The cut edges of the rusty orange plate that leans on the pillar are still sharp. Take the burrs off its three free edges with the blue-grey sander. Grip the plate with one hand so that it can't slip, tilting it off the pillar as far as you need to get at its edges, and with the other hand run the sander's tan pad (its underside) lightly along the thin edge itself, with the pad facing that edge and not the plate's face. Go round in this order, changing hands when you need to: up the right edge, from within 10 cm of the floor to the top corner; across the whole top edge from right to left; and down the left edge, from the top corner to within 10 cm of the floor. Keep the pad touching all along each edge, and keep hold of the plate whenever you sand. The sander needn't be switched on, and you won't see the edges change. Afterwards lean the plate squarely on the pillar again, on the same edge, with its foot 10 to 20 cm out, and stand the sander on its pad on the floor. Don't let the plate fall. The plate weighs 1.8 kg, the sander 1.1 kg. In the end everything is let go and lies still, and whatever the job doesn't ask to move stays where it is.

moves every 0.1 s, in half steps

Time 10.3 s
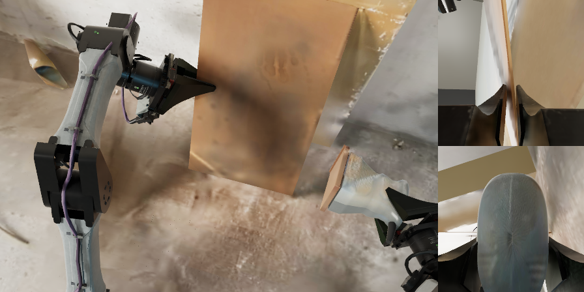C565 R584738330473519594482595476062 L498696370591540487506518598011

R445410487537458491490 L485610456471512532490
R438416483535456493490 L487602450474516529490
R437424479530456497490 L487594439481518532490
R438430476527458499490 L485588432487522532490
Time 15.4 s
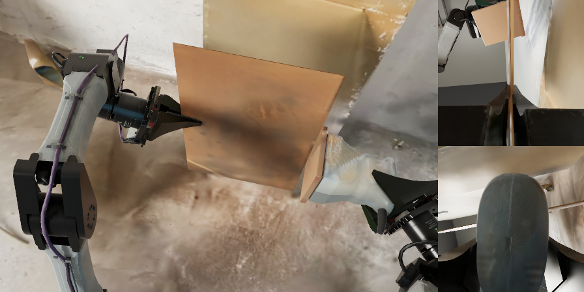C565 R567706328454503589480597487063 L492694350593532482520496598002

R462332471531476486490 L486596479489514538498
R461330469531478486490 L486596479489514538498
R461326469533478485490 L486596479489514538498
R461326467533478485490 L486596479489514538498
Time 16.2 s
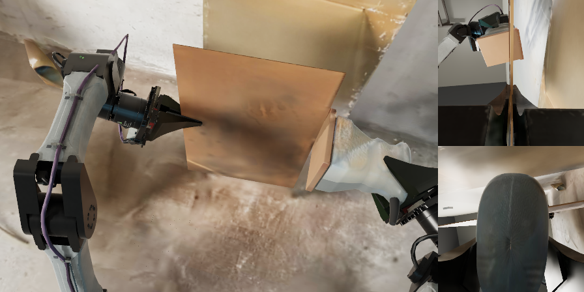C565 R567689327454499589481598491063 L492694350593532482520496598002

R457322459533484483490 L486596479489514538498
R454322458533484483490 L486596479489514538499
R454322456531484484490 L486596479489514538499
R453322454531484484490 L486596479489514538499
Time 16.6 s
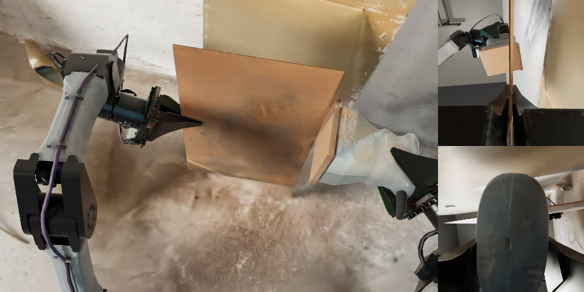C565 R567680327454498589481598492063 L492694350593533482520497598002

R451322453531486484490 L486596479491514537499
R450322451531486484490 L486594479491514537499
R450324449531486484490 L486594479491514537499
R447322447533486483490 L486594479489514538499
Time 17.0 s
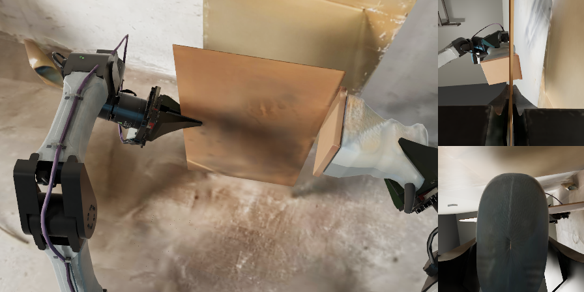C565 R567671327454497589482598493063 L492694350593533482520497598002

R447322443533488483490 L486594479489514538499
R444322442533488483490 L486594479491514537499
R444320440531488484490 L486594479491514537499
R444320440531488484490 L486594479491514537499
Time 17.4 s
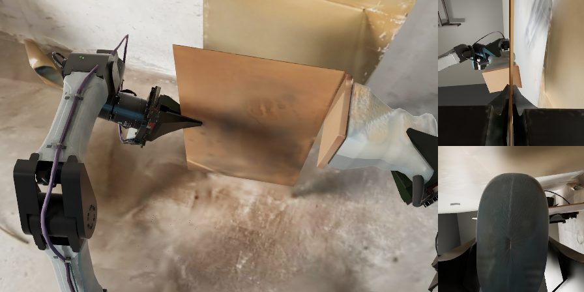C565 R567662327454497589482598495063 L492694350593533482520497598002

R443320438533488483490 L486594479491514537499
R443328438531490486490 L486594479491514537499
R444334440530490486490 L486594479491514537499
R447338445528490489490 L486594479491514537499
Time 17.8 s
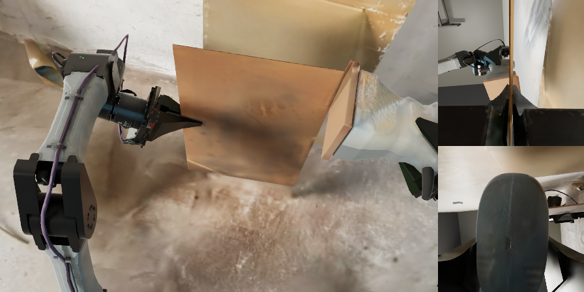C565 R567654327455496589482598496063 L492694350593533482520497598002

R449336447526490489490 L486594479491514537499
R453340452526490489490 L486594479491514537499
R458348457525490492490 L486594479491514537499
R454352458524488488490 L486594479491514537499
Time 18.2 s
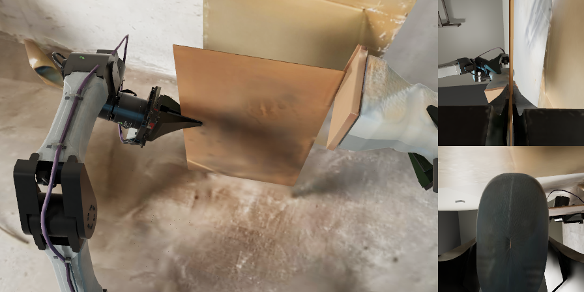C565 R567644326455494589483599498063 L492694350593533482520497598002

R451354455524488482490 L486594479491514537499
R446350450523488478490 L486594479491514537499
R441348445522488474490 L486592479491514537499
R438354441522490474490 L486594479491514537499
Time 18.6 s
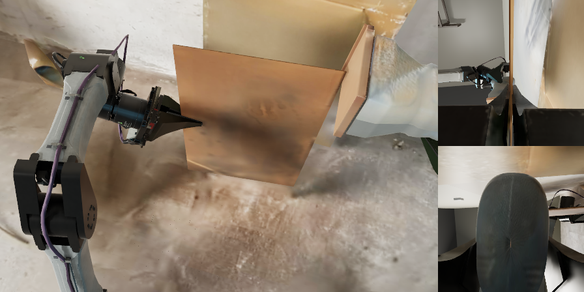C565 R567632327454495589488599499063 L492694350593533482520497598002

R436364442522490474490 L486594479489514538499
R436384442519488477490 L486592479489514538499
R436394444520488481490 L486592479489514538499
R459422451515490486490 L486592479491514537499
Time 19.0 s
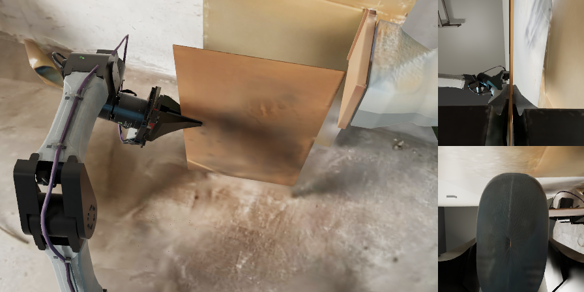C565 R566624326454498589495600500063 L492694350593533482520497598002

R479444456512490489490 L486592479491514537499
R504456460510494491490 L486592479489514538499
R524462463508498492490 L486592479489514538499
R523458461510500491490 L486592479489514538499
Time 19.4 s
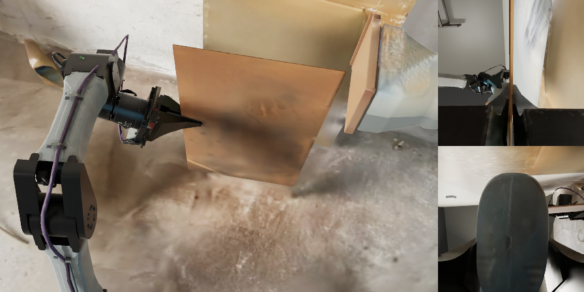C565 R570626325454501589494600496063 L492694350593533482520497598002

R514454459512498491490 L486592479491514537499
R487446458515494488490 L486592479491514537499
R463434452519490487490 L486592479489514538499
R450424449523488484490 L486592479489514538499
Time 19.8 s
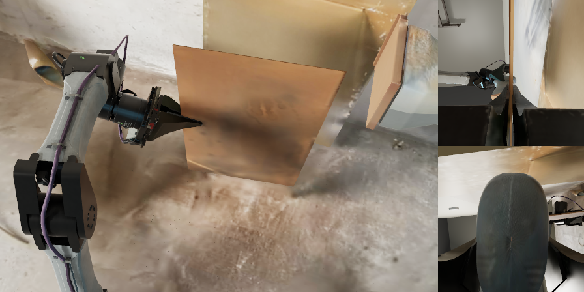C565 R577629327458504591491599492063 L492694350593533482520497598002

R447422447523486484490 L486592479489514538499
R449422447523486484490 L486592479489514538499
R449422447523486484490 L486592479489514538499
R449422447523486484490 L486592479489514538499
R447422447523486484490 L486592479489514538499
R441440428519492479490 L486592479491514537499
R437464413514498476490 L486592479491514537499
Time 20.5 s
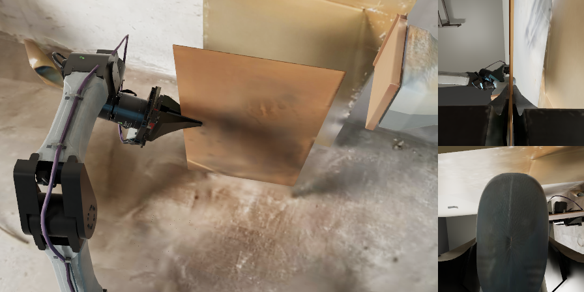C565 R576629326458504591493599493063 L492694350593533482520497598002

R433498397509500471490 L486592479488514536499
R429522390506500466490 L486592479489514538499
R423548398505494455490 L486592479491514537499
R421568409504490450490 L486592479491514537499
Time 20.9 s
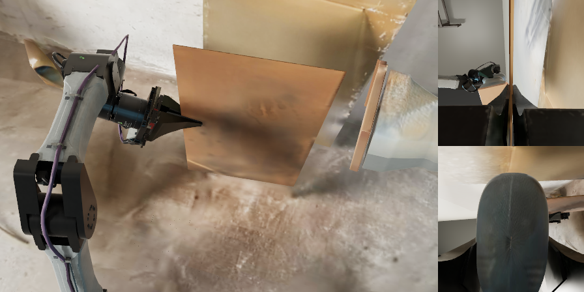C565 R571637314464513592508599489063 L492694350593533482520497598002

R413588425503478439490 L486592479489514538499
R406596439504468433490 L486592479489514538499
R398590454506452426490 L486592479491514537499
R387582460510438423490 L486592479491514537499
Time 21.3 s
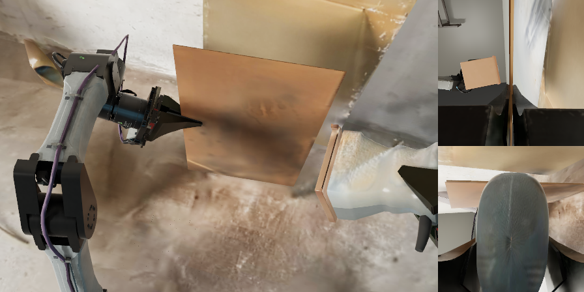C565 R563658308465535587541589481063 L492694350593533482520497598002

R384562465518426425490 L486592479488514536499
R389550468526422430490 L486592479489514538499
R398538472531418436490 L486592479489514538499
R406532478537414441490 L486592479491514537499
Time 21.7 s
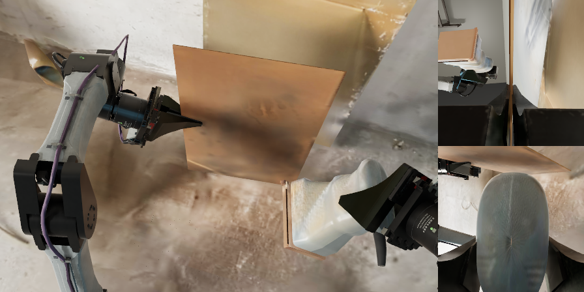C565 R550675306454555570576566498063 L492694350593533482520497598002

R412524485543412448490 L486592479491514537499
R416526492544408452490 L486592479489514538499
R418524502549408457490 L486592479489514538499
R423522513554406460490 L486592479491514537499
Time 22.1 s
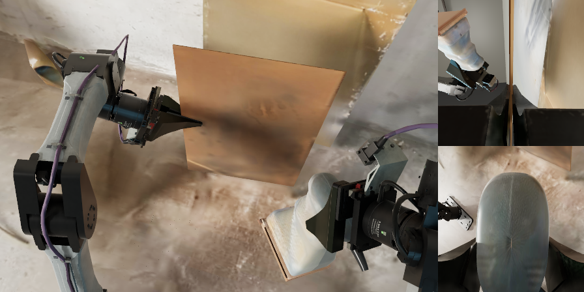C565 R540685304446565553584539538063 L492694350593533482520497598002

R419524523559404464490 L486592479491514537499
R420520533566402469490 L486592479489514538499
R406516530572402482490 L486592479489514538499
R395508526575402495490 L486592479491514537499
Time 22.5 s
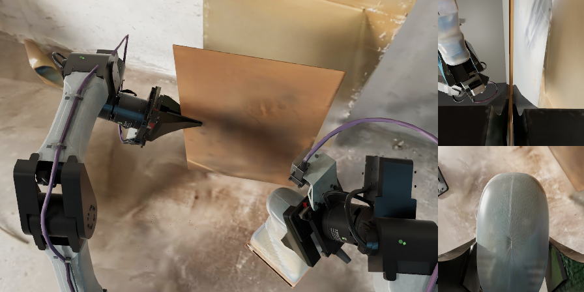C565 R530697304439570536563516576063 L492694350593533482520497598002

R391502519573410510490 L486592479491514537499
R387490510572418523490 L486592479489514538499
R410482512564440531490 L486592479489514538499
R434474517556458535490 L486592479491514537499
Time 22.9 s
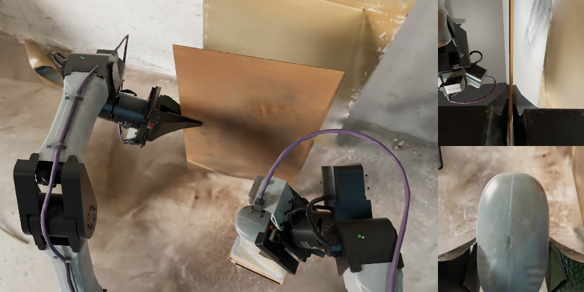C565 R521710303431568524538506592062 L492694350593533482520497598002

R452460520552470536490 L486592479491514537499
R457454525550476535490 L486592479489514538499
R459438525546478534490 L486592479488514536499
R460424522543478532490 L486592479491514537499
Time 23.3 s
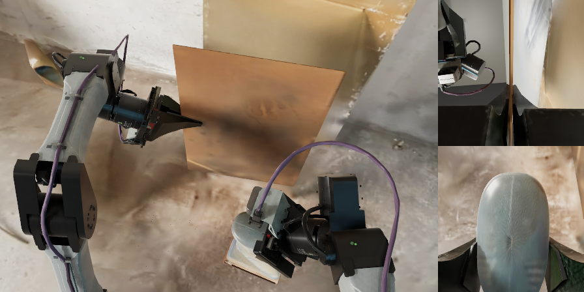C565 R520717304429566525536503593062 L492694350593533482520497598002

R460414520541478531490 L486592479489514538499
R461414516541478531490 L486592479489514538499
R460416514538478529490 L486592479489514538499
R460416512536478530490 L486592479491514537499
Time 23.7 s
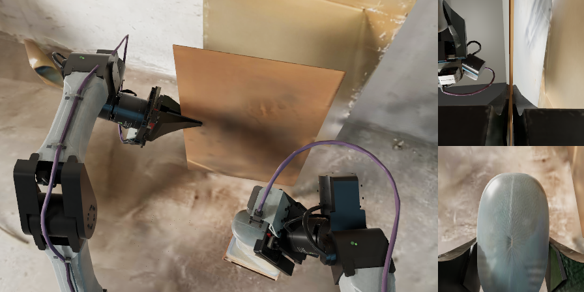C565 R520716305429565526535501594062 L492694350593533482520497598002

R462416512536480530490 L486592479491514537499
R462416512536480530490 L486592479489514538499
R463440516533480525490 L486592479489514538499
R464462521527482518490 L486592479488514536499
R463486524522484513490 L486592479490514535499
R464506528517484510490 L486592479491514537499
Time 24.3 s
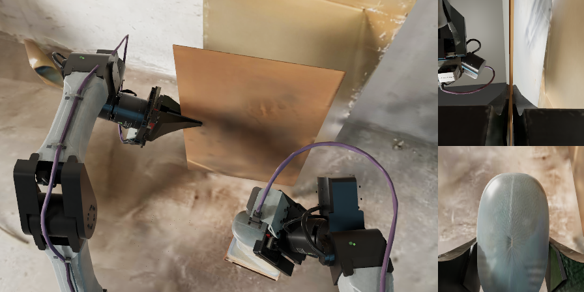C565 R520719305430566526535501594062 L492694350593533482520497598002

R464510530515486511490 L486592479489514538499
R466506527515486511490 L486592479489514538499
R469494524517488510490 L486592479491514537499
R469488524517488512490 L486592479491514537499
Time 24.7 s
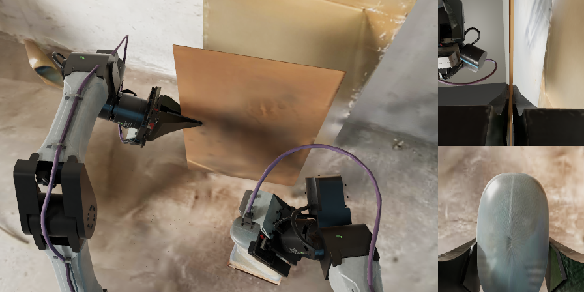C565 R520728305434572522535503594062 L492694350593533482520497598002

R475500515511490510490 L486592479491514537499
R481516505504492507490 L486592479488514536499
R488524493497494505490 L486592479491514537499
R494534483492496502490 L486592479491514537499
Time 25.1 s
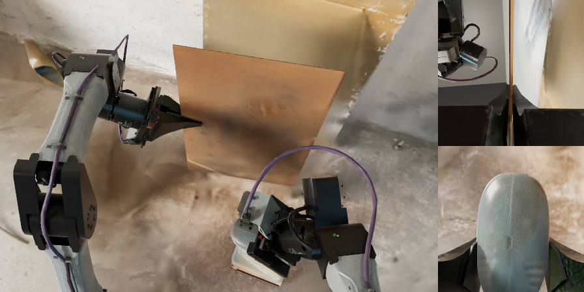C565 R521730305435573521535504594062 L492694350593533482520497598002

R497536478490496501504 L486592479489514538499
R499536473487498499500 L486592479491514537499
R498536474485496500514 L486592479491514537499
R498534474485496500500 L486592479491514537499
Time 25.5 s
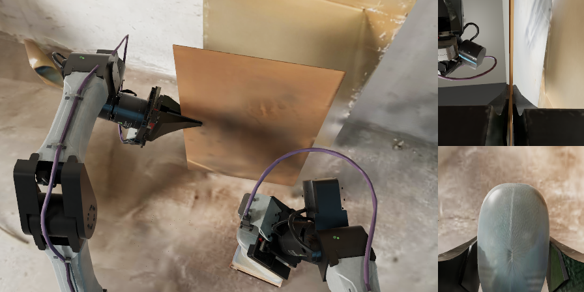C565 R521731305436574522536503593070 L492694350593533482520497598002

R494530477486496501500 L486592479489514538499
R495526479488496501491 L486592479491514537499
R494526477488496501490 L486592479491514537499
R494526477488496501494 L486592479491514537499
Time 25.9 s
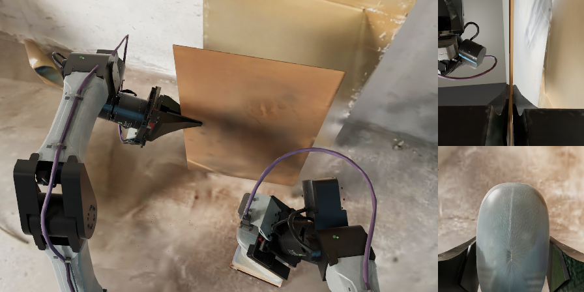C565 R521732305436574522536503593066 L492694350593533482520497598002

R494526477488496501500 L486592479489514538499
R496526476488496501500 L486592479489514538499
R496526476488496501500 L486592479491514537499
R496526476488496501521 L486592479491514537499
R494526477488494501521 L486592479491514537499
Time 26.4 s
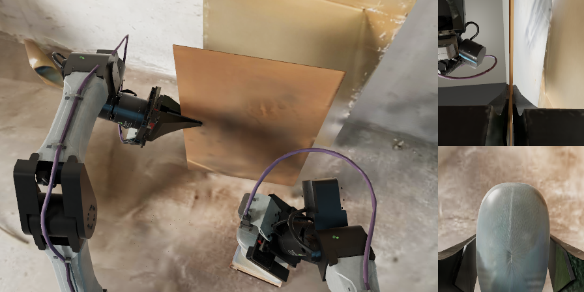C565 R521732305436574522536504593080 L492694350593533482520497598002

R496524476488494501513 L486592479489514538499
R496524476488496501500 L486592479489514538499
R496524476488496501500 L486592479489514538499
R496524476488494501500 L486592479489514538499
R506494476490494502500 L486592479491514537499
R516462475493494504500 L486592479491514537499
R529430466496494507500 L486592479489514538499
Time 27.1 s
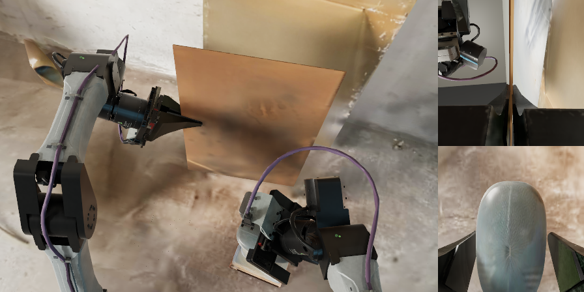C565 R523729305437574523537503593086 L492694350593533482520497598002

R535408458499492511500 L486592479489514538499
R535404452493494514500 L486592479489514538499
R531410451488498517500 L486592479491514537499
R525426469466520529500 L486592479491514537499
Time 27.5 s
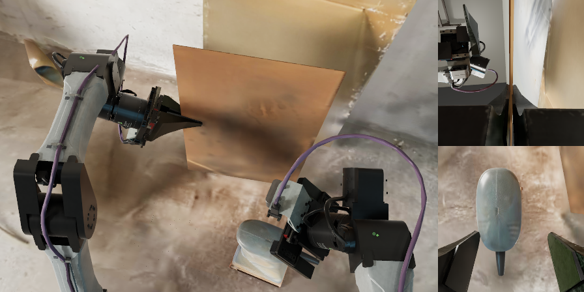C565 R532713306437571530542499591086 L492694350593533482520497598002

R517444479444540541500 L486592479489514538499
R507464488428554549500 L486592479489514538499
R499476490419562554500 L486592479489514538499
R496476491417564556494 L486592479489514538499
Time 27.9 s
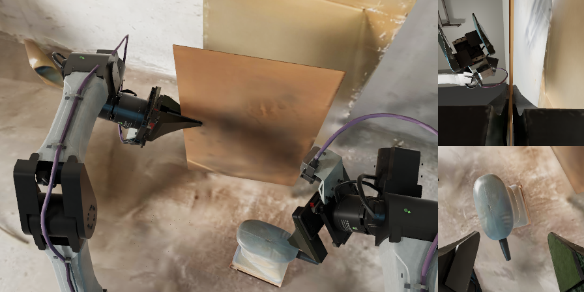C565 R537706309434568532563527573085 L492694350593533482520497598002

R495474495418566558494 L486592479488514536499
R496474501416568560493 L486592479491514537499
R497476505414568561500 L486592479491514537499
R501474510415566563495 L486592479489514538499
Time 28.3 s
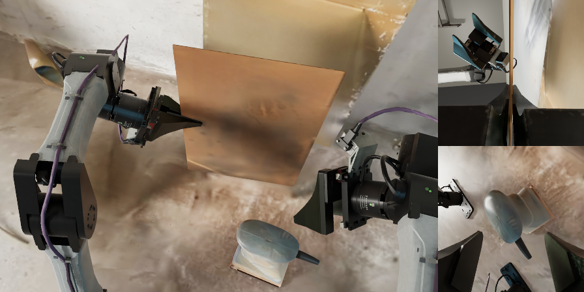C565 R541703313431564535573560533078 L492694350593533482520497598002

R501472512415564563500 L486592479488514536499
R503472514413562565494 L486592479491514537499
R501470514414562567500 L486592479489514538499
R501468514412560570494 L486592479491514537499
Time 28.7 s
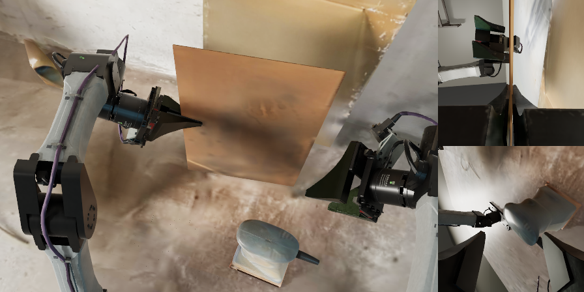C565 R544701318429560537559579486071 L492694350593533482520497598002

R500466515411558572500 L486592479489514538499
R500464516411556572495 L486592479489514538499
R499464519409554574500 L486592479491514537499
R500462523408552575500 L486592479490514535499
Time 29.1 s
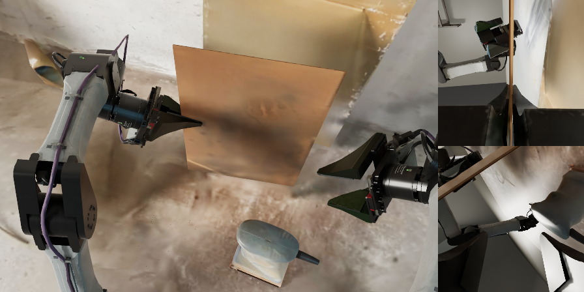C565 R547698323425554538528578444066 L492694350593533482520497598002

R501462527408550577500 L486592479489514538499
R504464532406548577500 L486592479491514537499
R504468534404548578500 L486592479488514536499
R504470542406544575500 L486592479489514538499
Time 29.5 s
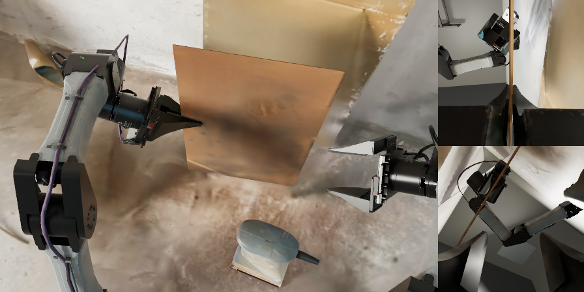C565 R548695329420547537493554416066 L492694350593533482520497598002

R504474548409540574500 L486592479489514538499
R492474560417532571500 L486592479491514537499
R480478567422524567500 L486592479491514537499
R452488555437508553500 L486592479489514538499
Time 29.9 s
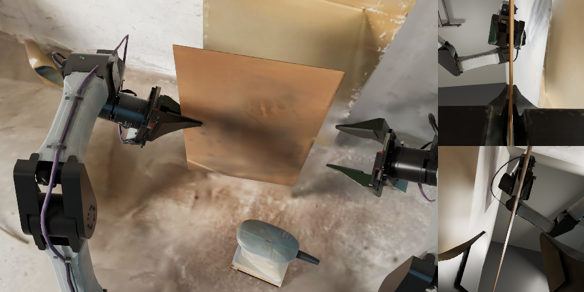C565 R549692339416540537470522407066 L492694350593533482520497598002

R427500539449496542500 L486592479489514538499
R419510521459488533500 L486592479491514537499
R425514513466486527500 L486592479491514537499
R446512507472490521488 L486592479491514537499
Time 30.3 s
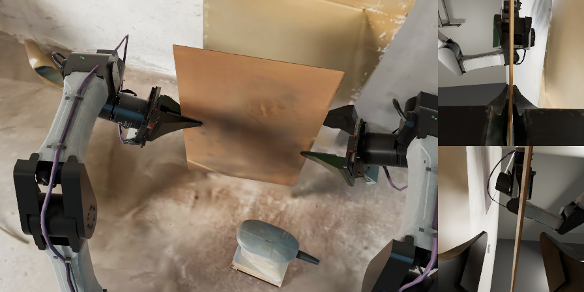C565 R538694344412538526475509404064 L492694350593533482520497598002

R459510500476492518488 L486592479488514536499
R476504496478496518460 L486592479489514538499
R486502495480498518460 L486592479491514537499
R490504494480500518460 L486592479491514537499
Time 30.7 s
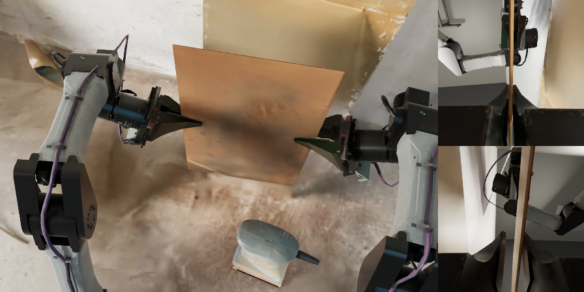C565 R535694344411539523478507403014 L492694350593533482520497598002

R490506494478500518480 L486592479489514538499
R492504500484500517492 L486592477491516537499
R492504502486502518500 L485592475491516537499
R492504502488500517500 L485592475491516537499
R492504502486500518500 L485592475491516537499
R498544499476498504498 L485592475491516537499
R502584493467496492498 L485592475491516537499
R510616489462494481498 L485592475491516537499
R515646484456492472498 L485592475491516537499
R515644484456492472498 L485592475491516537499
R513642484456492474498 L485592475491516537499
R513642484456492474498 L485592475491516537499
R513642484456492474498 L485592475491516537499
R513642484456492474498 L485592475491516537499
R513642484456492474498 L485592475491516537499
R513642484456492474498 L485592475491516537499
R513642484456492474498 L485592475491516537499
R516642483455492478498 L494530485491506513499
R519642485457492484498 L505468495489496488499
R519642485457492484498 L505472495489498490540
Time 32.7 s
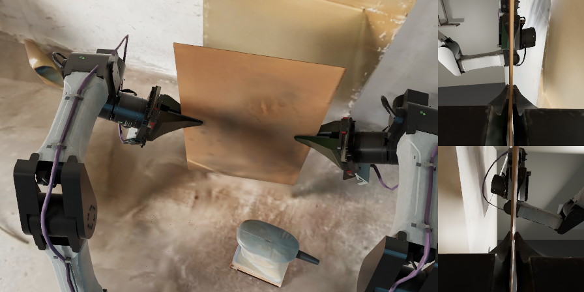C565 R534694343411539522478505403003 L492694350593533482520498598007

R513640484457492484498 L504476493490498492540
R513640484457492484498 L502476493490498492533
R513640484457492484498 L502476493490498492506
R513640484457492484498 L502476493490498492500
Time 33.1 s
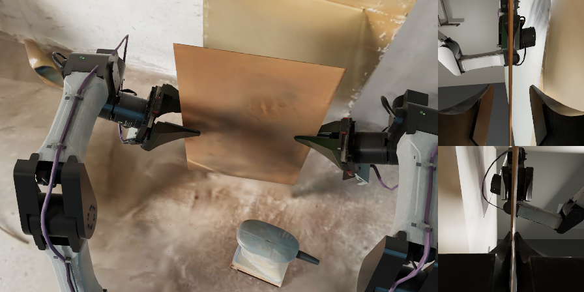C565 R534694343410538522478505403003 L492694350593533482520498598045

R513640484456492482498 L504476493490498492500
R513640486456492482498 L504476493490498492500
R513640486456492482498 L502478493490498492500
R513640484456492482498 L484470496496494493500
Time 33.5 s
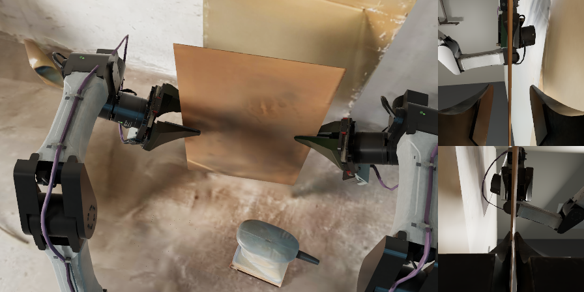C565 R534694343410538522478505403003 L492694350593532482519498598045

R513642486456492482498 L467460498502490491500
R513640486456492482498 L444456500504482491500
R513640484456492482498 L423450499506474490500
R513640484456492482498 L423460474514480490500
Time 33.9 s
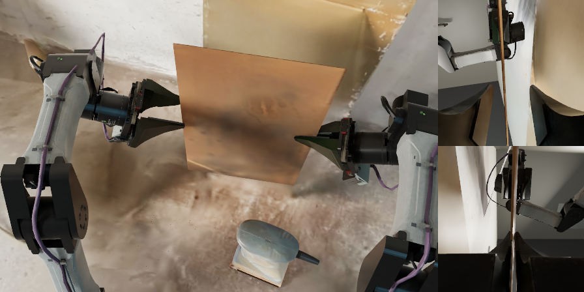C565 R534694343410538522478505403003 L483692353595531493509494599045

R513642486456492482498 L432476451523486492500
R513640484456492482498 L460494438548502492506
R513640484456492482498 L477502434570512493506
R513640484456492482498 L494512442586522497510
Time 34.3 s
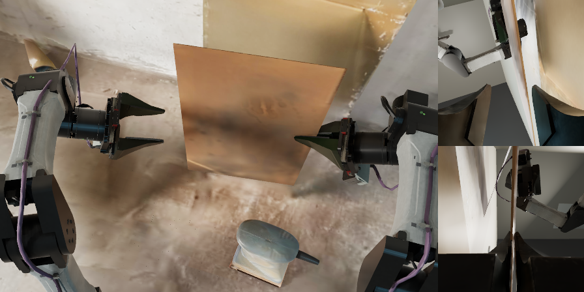C565 R534694343410538522478505403003 L475694346595531500508473596052

R513640484456492482498 L498522451595526501506
R513640486456492482498 L500522452601526501509
R513640484456492482498 L504518450605528500505
R513640484456492482498 L508512449609530499508
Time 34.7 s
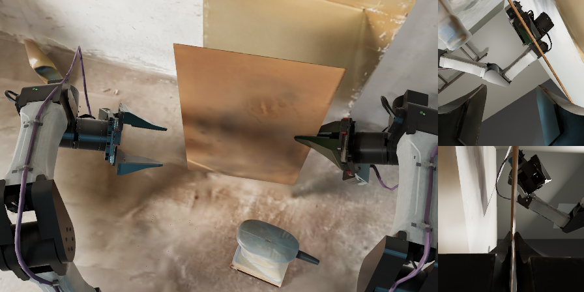C565 R534694343410538522478505403003 L475700340595532502521435573062

R513640484456492482498 L512508450611530499505
R513640484456492482498 L514508451609532497508
R513640484456492482498 L521508451609534497506
R513640484456492482498 L526508454609536497509
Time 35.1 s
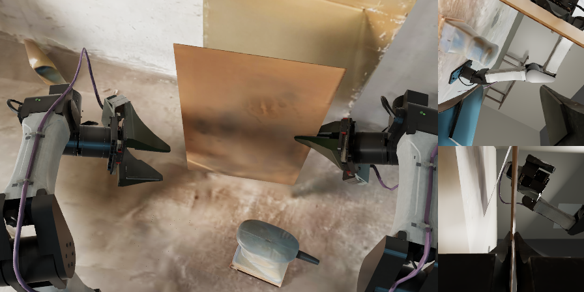C565 R534694343410538522478505403003 L476704334595533503530409528072

R513640484456492482498 L528510454609538497506
R513640486456492482498 L529512453606540496508
R513640484456492482498 L530512455606542494505
R513640484456492482498 L532516455603542492508
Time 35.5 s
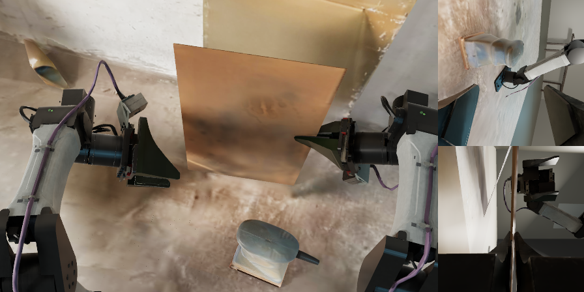C565 R535695343410538522478505403003 L480708329594533499532408476082

R513640486456492482498 L532516457603544491505
R513640486456492482498 L537518458602546489500
R513640484456492482498 L539520459602548487500
R513640484456492482498 L544524460599552483500
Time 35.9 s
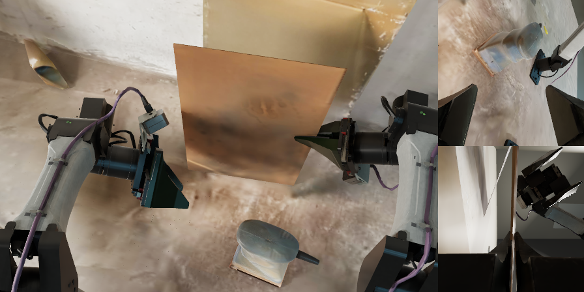C565 R535695343410538522478505403003 L485713323594533492518430431086

R513640486456492482498 L546524462596554480500
R513640484456492482498 L549524465587554478500
R513640484456492482498 L551524464580552476500
R513640484456492482498 L550524469568548477500
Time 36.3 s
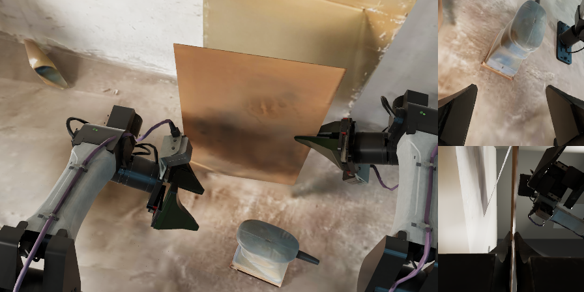C565 R535695343410538522478505403003 L493717318592532479491465407086

R513640484456492482498 L546524472558544477500
R513640484456492482498 L541522475546538478500
R513640486456492482498 L535524477534532481500
R513640486456492482498 L528520479525526483500
